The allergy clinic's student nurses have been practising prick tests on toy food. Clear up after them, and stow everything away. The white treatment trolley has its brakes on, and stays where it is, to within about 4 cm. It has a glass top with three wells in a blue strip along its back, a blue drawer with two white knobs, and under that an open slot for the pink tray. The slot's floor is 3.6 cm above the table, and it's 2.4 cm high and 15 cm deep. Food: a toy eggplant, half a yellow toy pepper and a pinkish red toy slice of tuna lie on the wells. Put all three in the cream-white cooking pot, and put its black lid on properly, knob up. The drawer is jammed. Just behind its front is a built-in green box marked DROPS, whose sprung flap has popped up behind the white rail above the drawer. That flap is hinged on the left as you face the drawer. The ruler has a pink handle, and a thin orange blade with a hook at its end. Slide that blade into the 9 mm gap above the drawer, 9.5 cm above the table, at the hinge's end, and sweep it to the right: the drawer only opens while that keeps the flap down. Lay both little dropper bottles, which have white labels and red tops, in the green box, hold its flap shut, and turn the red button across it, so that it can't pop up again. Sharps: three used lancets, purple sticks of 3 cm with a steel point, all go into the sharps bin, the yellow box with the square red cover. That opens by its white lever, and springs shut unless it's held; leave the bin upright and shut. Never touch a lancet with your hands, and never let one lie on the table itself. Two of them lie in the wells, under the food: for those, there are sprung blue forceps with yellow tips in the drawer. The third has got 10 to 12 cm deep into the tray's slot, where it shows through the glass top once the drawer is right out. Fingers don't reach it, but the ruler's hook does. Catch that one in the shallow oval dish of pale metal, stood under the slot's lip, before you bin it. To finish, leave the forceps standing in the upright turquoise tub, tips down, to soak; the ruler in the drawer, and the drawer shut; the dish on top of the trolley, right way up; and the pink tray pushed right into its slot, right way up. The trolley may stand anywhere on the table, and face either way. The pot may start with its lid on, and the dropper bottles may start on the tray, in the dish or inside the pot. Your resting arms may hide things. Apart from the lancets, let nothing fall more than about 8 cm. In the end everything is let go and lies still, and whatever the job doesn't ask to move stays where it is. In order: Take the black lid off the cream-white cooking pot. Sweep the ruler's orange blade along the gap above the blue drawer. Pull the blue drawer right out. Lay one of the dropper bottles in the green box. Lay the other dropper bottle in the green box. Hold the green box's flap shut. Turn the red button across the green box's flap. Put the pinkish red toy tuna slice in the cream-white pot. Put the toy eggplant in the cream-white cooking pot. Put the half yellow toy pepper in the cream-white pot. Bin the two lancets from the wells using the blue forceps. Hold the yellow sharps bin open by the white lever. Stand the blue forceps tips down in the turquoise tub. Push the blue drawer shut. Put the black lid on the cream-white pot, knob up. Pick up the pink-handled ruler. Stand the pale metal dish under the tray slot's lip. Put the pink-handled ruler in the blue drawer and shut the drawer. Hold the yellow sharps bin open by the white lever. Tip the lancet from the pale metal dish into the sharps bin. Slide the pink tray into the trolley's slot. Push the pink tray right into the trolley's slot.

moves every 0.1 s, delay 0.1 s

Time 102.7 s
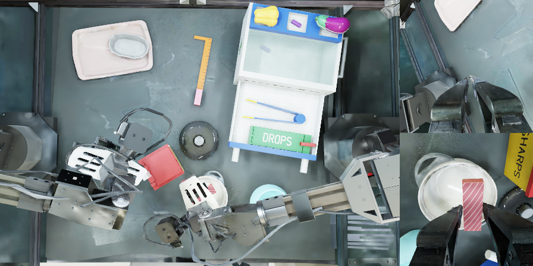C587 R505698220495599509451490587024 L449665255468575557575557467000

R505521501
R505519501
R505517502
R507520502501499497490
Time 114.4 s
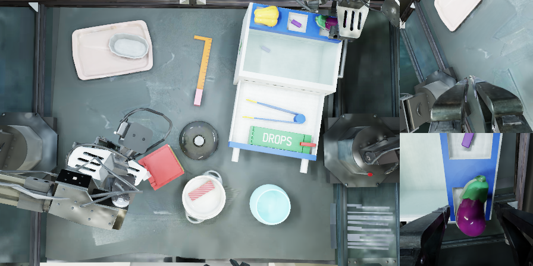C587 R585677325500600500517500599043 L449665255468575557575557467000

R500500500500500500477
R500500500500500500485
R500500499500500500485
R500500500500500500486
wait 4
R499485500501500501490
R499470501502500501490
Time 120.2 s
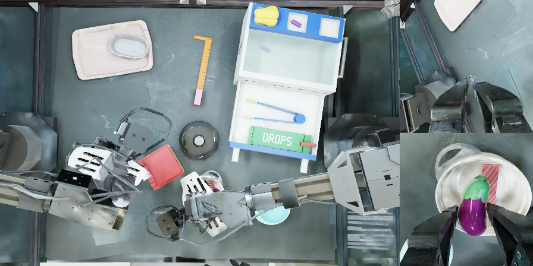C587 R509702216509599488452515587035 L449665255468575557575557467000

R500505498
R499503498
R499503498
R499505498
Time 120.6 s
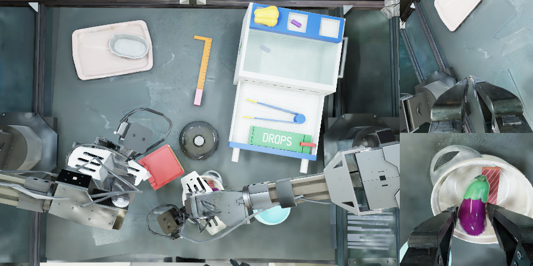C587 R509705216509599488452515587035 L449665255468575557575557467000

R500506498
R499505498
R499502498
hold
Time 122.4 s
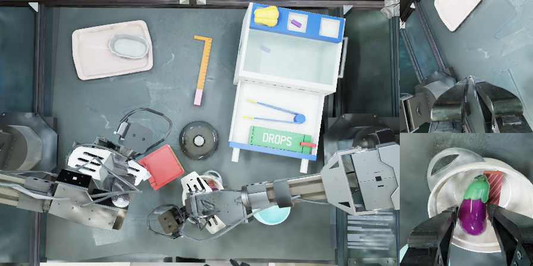C587 R510708215509599488451515586035 L449665255468575557575557467000

hold
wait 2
R500500500500500500514 L497498497497506500500
R500500500500500500508 L494497494494511499500
L492495492492515499500
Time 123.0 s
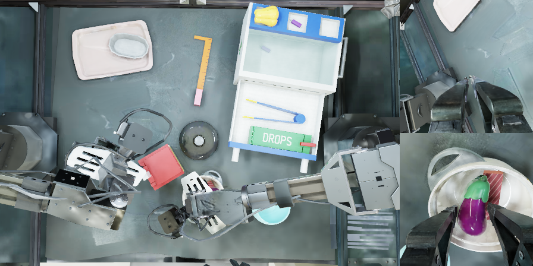C587 R510707215509599488451515586043 L448664255471577557573556461000

L491496492492516500500
R497486501500500501500 L491496493492516500500
R495471503 L491497492492515500500
R494473502499500502500 L494499494495510500500
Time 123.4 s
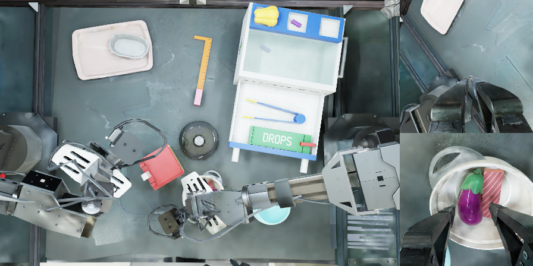C587 R510704215509599488451515586042 L446662252483583553564550442000

R493472504 L494499494495511500500
R495471504 L493499493493513500500
R500471517500503501500 L495499495495510500500
R505475528501505501500 L497501497498504500500
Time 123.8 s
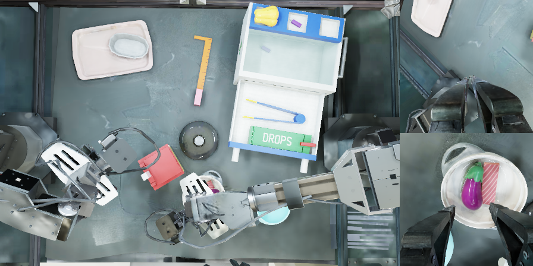C587 R510694216508599487450515585042 L444661250490587549556545431000

R508480538502506501500 L499502499
R511485541502506500500 L499503499
R512487541502505499500 L500503499
R513489540502505499500 L500503499
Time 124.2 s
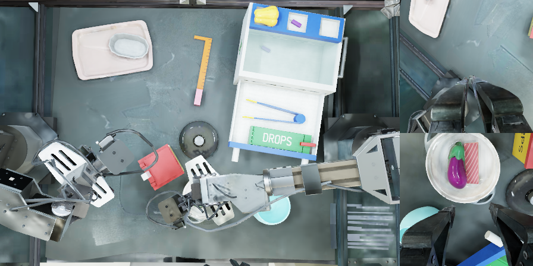C587 R512687228505599488455513589042 L443661250491587548556545430000

R514490541502506499500 L500502500
R514491541502506499500
R514493541502506499504
R514494541501506499500
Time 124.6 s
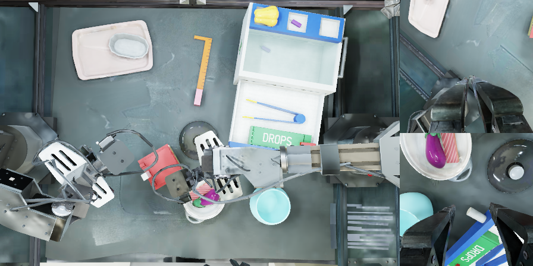C587 R516683240504599490460511591043 L443661250491587548556545430000

R514495542501506499500
R514495541502506499500
R515497542502506499500
R515497541502505499500
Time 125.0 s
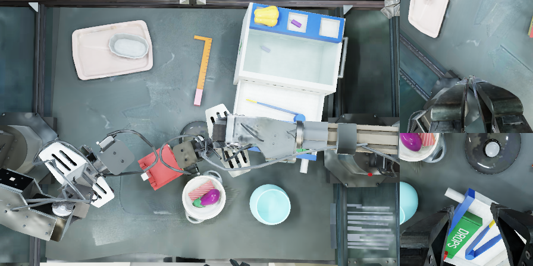C587 R520679254503600491466509593046 L443661250490587548555545430000

R515498542501505499505
R514498541501506499505
R514499542501506499500
R515499542502506499500
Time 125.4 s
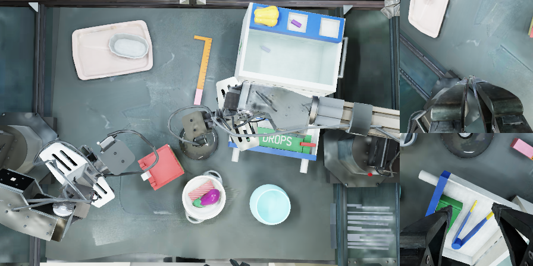C587 R525676267501600493471507595050 L443661250490587549555545430000

R514499541502506499500
R514498541501506499500
R514501541501506498505
R513501542501506498505
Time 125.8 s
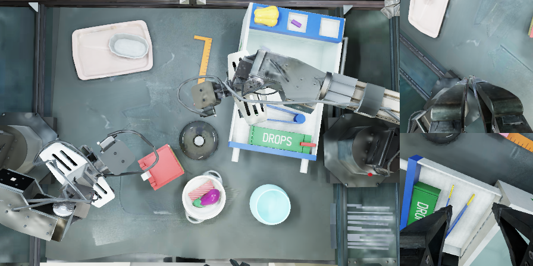C587 R530675283501600495477505597052 L443661250490587549555545430000

R511499543501506499500
R511499544501506499500
R511499543501506499500
R511499543501506499500
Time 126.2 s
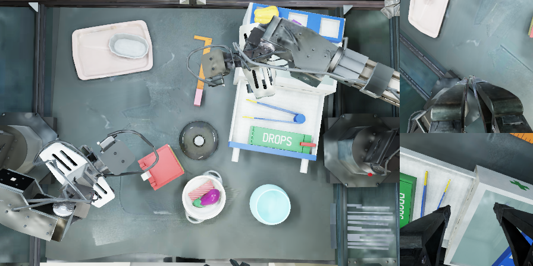C587 R535672296500600497483503598054 L443661250490587549555545430000

R511498543501506499500
R512498544501506499500
R512498543501506499500
R512498543500506499500
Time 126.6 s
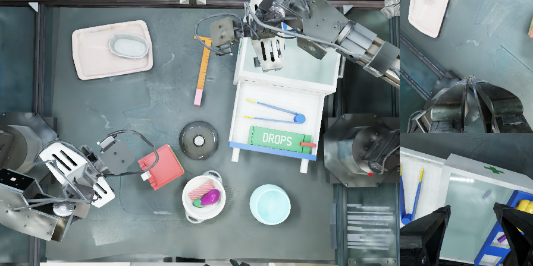C587 R539670310500600499489501599054 L443661250490587549555545430000

R508501529500504499500
R507501527500504499500
R506500526500503499500
R506500527500504499500
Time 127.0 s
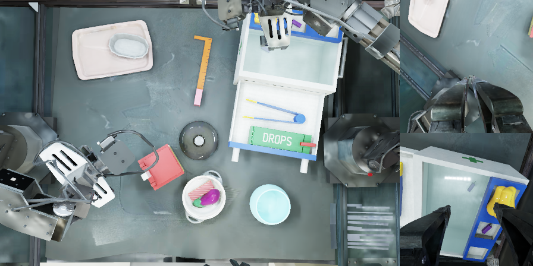C587 R541668319499600499492501600054 L443661250490587549555545430000

R506502521500504499500
R505504518
R504504516
R504504516499502499500
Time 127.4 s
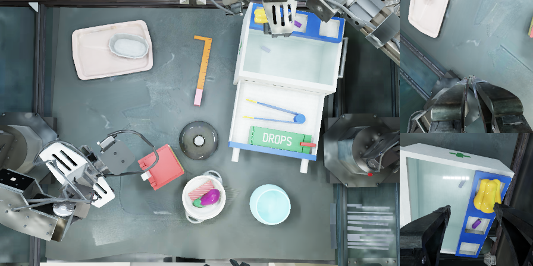C587 R543667324499600500495500600054 L443661250490587549555545430000

R504504515499503499500
R504505514500503499500
R503505513
R503504513
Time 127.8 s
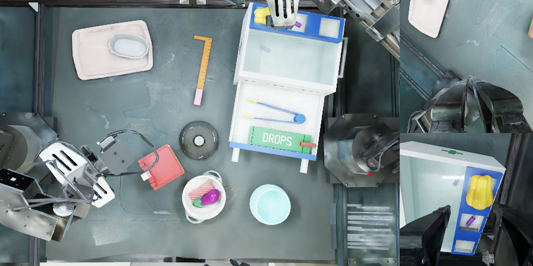C587 R544666327499600500497499600054 L443661250490587549555545430000

R504504513
R504505510
R502506507
R501506505
